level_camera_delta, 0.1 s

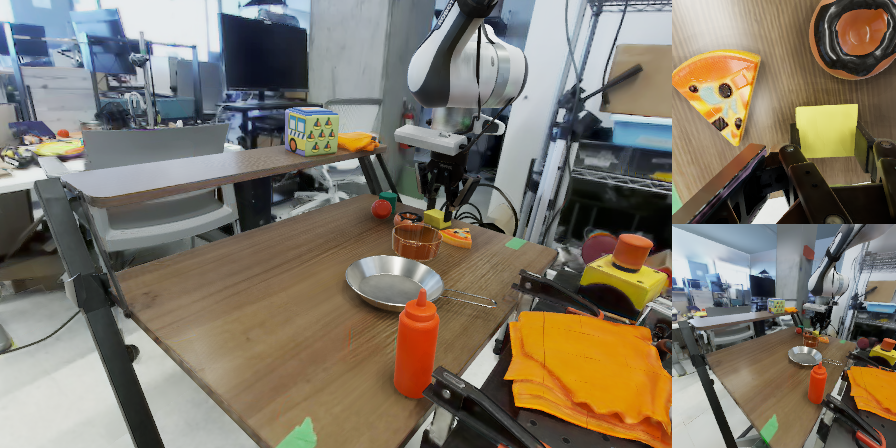R 229 267 746, 0 100 0, -64 0 77, 41. Camera 292, 2 38 93, 100 -6 0

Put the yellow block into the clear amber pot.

R499472496499495499460
